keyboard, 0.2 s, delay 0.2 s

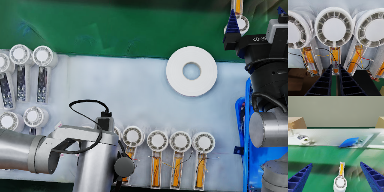R 249 781 326, -7 25 96, 100 3 7, 103. L -85 959 -15, 0 100 0, 100 0 0, 17. Camera 1005, 0 99 17, 100 0 0

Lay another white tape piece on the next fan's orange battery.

L> d1 r27 w1 z12
